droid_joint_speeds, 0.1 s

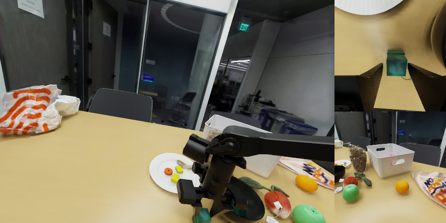R joints 52 129 110 -70 -3 55, 261 354 54, -4 4 -100, -4 -100 -3, 46. Camera 7 562 431, 93 -16 -32, -11 -98 19

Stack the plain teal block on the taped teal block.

[-0.21, -0.79, -0.62, 0.21, 0.05, -0.22, 0.45]
